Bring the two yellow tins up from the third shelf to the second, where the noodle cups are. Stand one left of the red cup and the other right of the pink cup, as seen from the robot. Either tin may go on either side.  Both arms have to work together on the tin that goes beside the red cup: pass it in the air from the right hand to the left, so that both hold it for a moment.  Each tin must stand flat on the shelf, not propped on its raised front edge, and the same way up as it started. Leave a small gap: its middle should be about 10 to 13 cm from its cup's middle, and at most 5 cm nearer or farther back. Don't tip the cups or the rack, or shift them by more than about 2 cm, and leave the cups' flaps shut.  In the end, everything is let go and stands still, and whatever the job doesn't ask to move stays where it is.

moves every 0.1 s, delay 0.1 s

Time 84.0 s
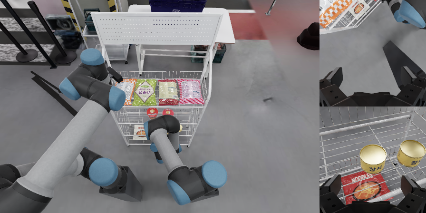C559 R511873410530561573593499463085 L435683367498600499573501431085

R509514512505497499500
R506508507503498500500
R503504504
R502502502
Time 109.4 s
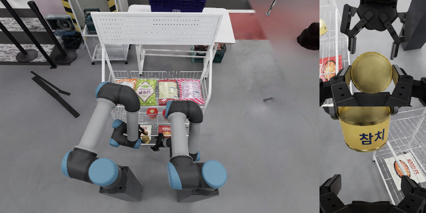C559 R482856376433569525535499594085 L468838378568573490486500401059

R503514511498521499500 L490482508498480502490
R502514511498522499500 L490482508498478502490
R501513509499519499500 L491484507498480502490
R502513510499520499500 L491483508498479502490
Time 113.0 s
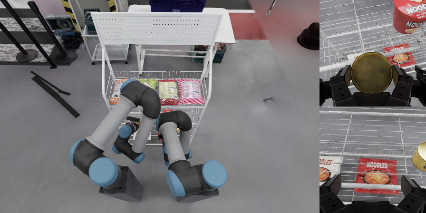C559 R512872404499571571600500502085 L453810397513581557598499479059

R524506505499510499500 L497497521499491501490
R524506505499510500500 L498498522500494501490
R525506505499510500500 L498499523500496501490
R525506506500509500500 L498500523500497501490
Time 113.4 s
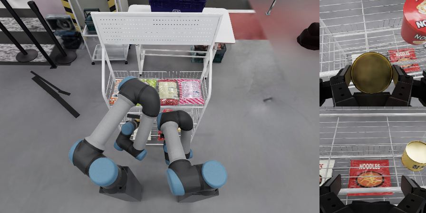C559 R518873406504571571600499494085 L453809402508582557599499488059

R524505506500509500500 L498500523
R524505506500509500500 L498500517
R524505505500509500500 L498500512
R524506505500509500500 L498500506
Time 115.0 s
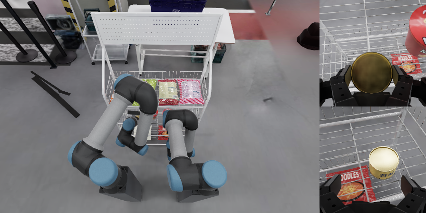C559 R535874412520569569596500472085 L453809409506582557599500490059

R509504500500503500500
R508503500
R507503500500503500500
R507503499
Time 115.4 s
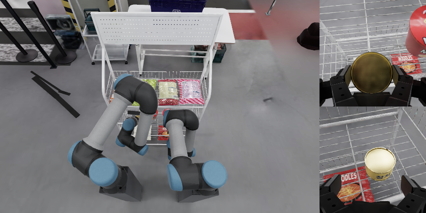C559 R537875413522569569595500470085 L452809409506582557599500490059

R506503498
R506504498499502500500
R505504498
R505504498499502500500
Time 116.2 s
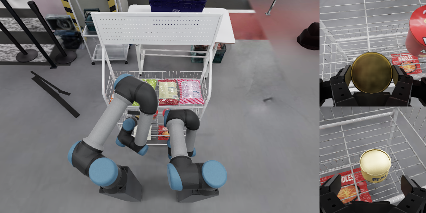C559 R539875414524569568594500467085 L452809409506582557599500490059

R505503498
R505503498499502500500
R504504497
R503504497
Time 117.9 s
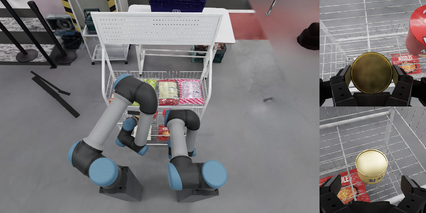C559 R541876414525570567594500465085 L452809409506582557599500490059

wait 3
R501505503 L500500506
R503509507 L500500512
R504512511 L500500518
R505515515 L500499523
R505516516 L500498525
R506517517 L501498527
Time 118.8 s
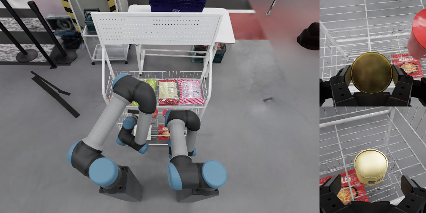C559 R542878416525570567594500465085 L452810412505582557599500490059

R506517518 L501497527
R505514515 L501497523
R504513515 L501500522
R504513514 L501503520
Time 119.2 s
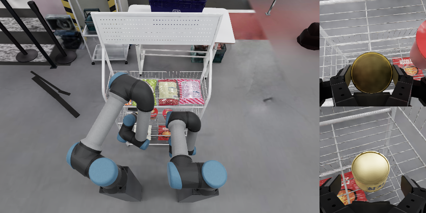C559 R543882420525570567594500465085 L452810418505582557599500490059

R504513514 L501508516
R504512513 L501512512
R504512512 L501513508
R503511511 L501514504
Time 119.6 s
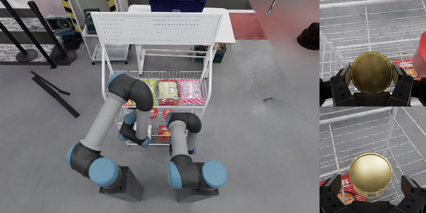C559 R544885423525570567594500465085 L452811421506582557599500490059

R502508508 L500513503
R501505506 L500513502
R500503504500500500460 L500509501
R500502503500500500460 L500506501
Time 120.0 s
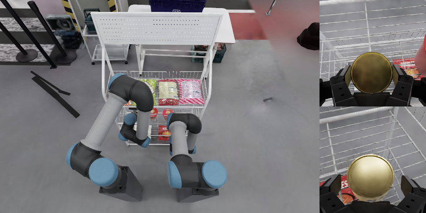C559 R545887424525570567594500465085 L452815421506582557599500490059

R500501502500500500460 L500503501
L501502501
R500500501500500500460
R500500501500500500460
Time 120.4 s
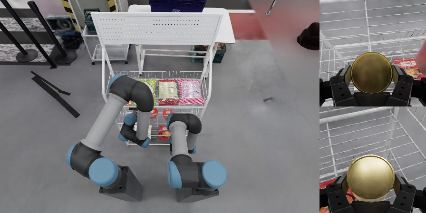C559 R545887425525570567594500465060 L452816421506582557599500490059

R500500501500500500460
R500500501500500500460
R500500501500500500460
hold
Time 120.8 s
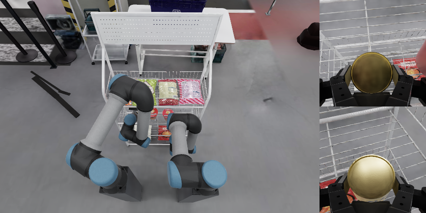C559 R545887425525570567594500465059 L452816422506582557599500490059

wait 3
L500500500500499500516
L500500500500499500516
L500500500500499500516
L499500500500500500516
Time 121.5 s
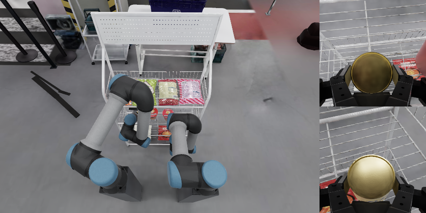C559 R545887425525570567594500465059 L452816422506582557600500490059

L499500500500500500515
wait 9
L500498495
L500496490
L500496490
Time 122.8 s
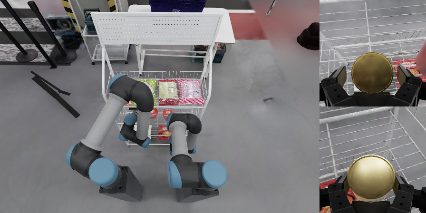C559 R545887425525570567594500465059 L452816422506582557600500490074

R500496499 L499495488
R500492497 L499494487
R500488497 L499493486
R499485497 L500493486
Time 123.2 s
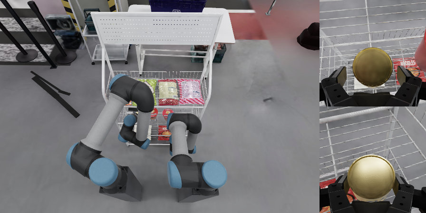C559 R545887424525570567594500465059 L452815419506582557600500490074

R500484498 L500493486
R500484499 L500493487
R500485500 L500493489
R500486501 L500494491500500500511
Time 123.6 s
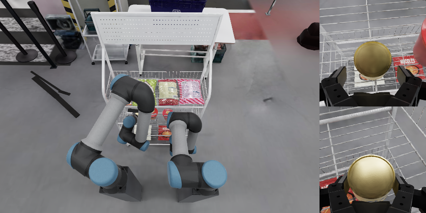C559 R545884423525570566594500465059 L451814415506582557600500490074

R500487502 L500494492500500500511
R500487502 L501495492500500500511
R500487502 L501494493500500500511
R500488502 L501494494
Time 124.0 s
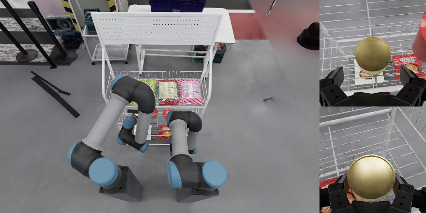C559 R545882422525570566594500465059 L451813413506582557600500490083

R500489502 L501495494
R500490502 L501495495
R500491503 L501495496
R500492503 L501495496
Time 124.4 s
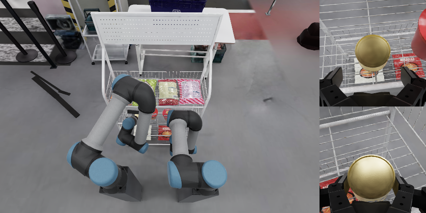C559 R545881422525570566594500465059 L451812412505582557600500490085

R500494504 L501495497
R500494504 L501495497
R500495504 L501496497
R500495504 L501495497
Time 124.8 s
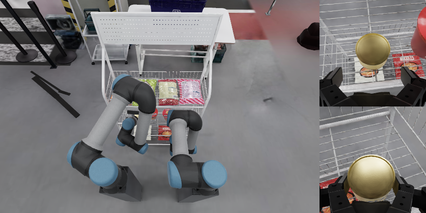C559 R545880421525570566594500465059 L451812411505582557600500490085

R500495504 L501495497
R500495504 L501495497
R500495504 L501496497
R500496504 L501496497
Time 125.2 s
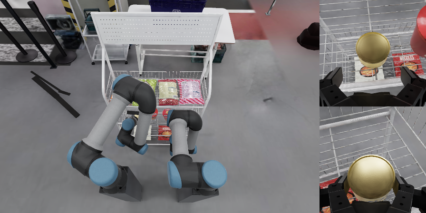C559 R545880422525570566594500465059 L451811410505582557600500490085

R500497503 L502496497
R500498502 L501496497
L501497498
L501497498
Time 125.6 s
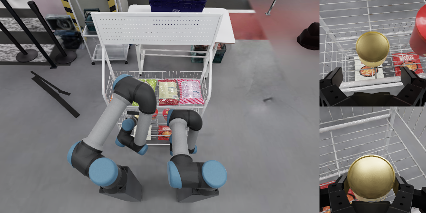C559 R545879422525570567594500465059 L451811409506582557600500490085

L501497499
L501498499
L501498500
L501498500
L501498500
L501498500
L501498500
L501498500
L501498500
L501498501
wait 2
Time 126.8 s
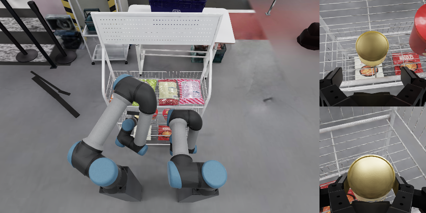C559 R545879423525570567594500465059 L451810409505582557600500490085

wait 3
R498499494
R496498489
R494496483
R492495480
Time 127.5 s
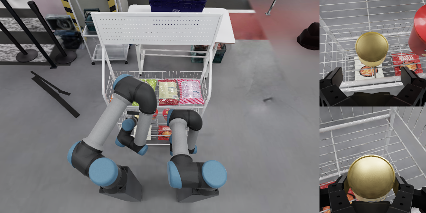C559 R545879422525570567594500465059 L451810409505582557600500490085

R492495479
R491494478
R491494478501501500490
R491493477
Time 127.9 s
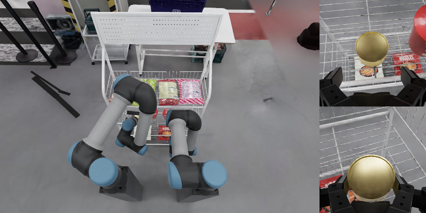C559 R543878417525570567594500465059 L451810409505582557600500490085

R491493477
R491494476
R491494476
R491494475
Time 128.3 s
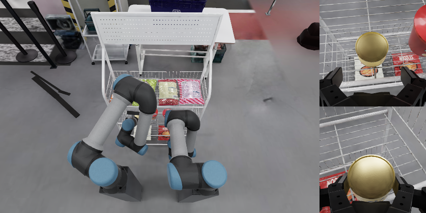C559 R541876412526569567593500464059 L451810409506582557600500490085

R491495476499501500490
R491494475
R491493476
R491492477
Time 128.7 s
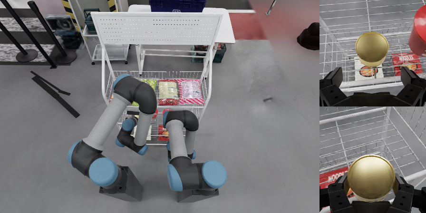C559 R539875406526570567593500463059 L451810409506582557600500490085

R491490478
R491490478
R491489478
R492489479
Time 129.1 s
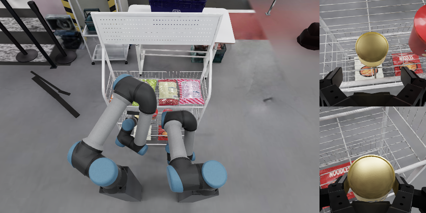C559 R537873401526570566593500463059 L451810409506582557600500490085

R492488480
R492486481
R493485481
R493484481
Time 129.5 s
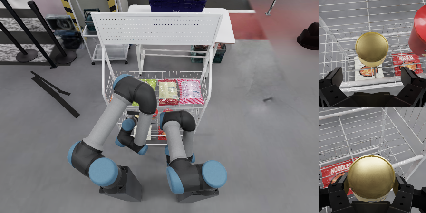C559 R536871396526570566593500463059 L451810409506582557600500490085

R493484482
R493482483
R494481484
R494480485
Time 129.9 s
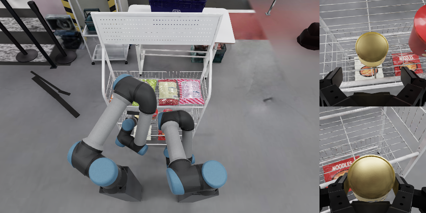C559 R534867391526570566593500463059 L451810409506582557600500490085

R494479486
R495479487
R495478489
R496477490
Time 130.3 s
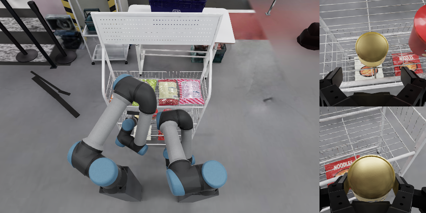C559 R533863388526570566593500463059 L451810409506582557600500490085

R496476492501499499490
R497475492
R497475493
R498474495
